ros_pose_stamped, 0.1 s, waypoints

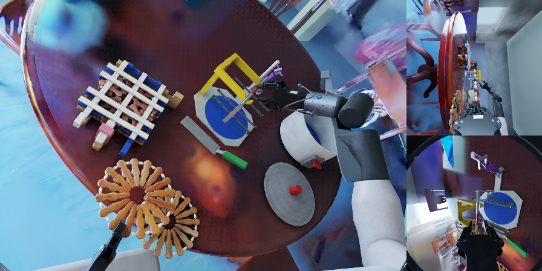R 527 -384 181, 61 35 -71, -55 -45 -70, 35. L 222 44 92, 78 -62 0, 0 0 100, 6. Camera 136 197 697, 38 -51 -77, -22 -86 46
right_pose: {position: {x: 0.5265, y: -0.3838, z: 0.1805}, orientation: {x: -0.826, y: 0.416, z: -0.210, w: 0.318}}
right_gripper: {position: 0.0349}
left_pose: {position: {x: 0.2224, y: 0.0435, z: 0.0924}, orientation: {x: 0.638, y: 0.308, z: 0.305, w: 0.637}}
left_gripper: {position: 0.0059}

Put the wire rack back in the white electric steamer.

right_pose: {position: {x: 0.5282, y: -0.3816, z: 0.1773}, orientation: {x: -0.824, y: 0.418, z: -0.209, w: 0.321}}
right_gripper: {position: 0.0354}
left_pose: {position: {x: 0.2222, y: 0.0434, z: 0.0924}, orientation: {x: 0.640, y: 0.305, z: 0.307, w: 0.635}}
left_gripper: {position: 0.0000}
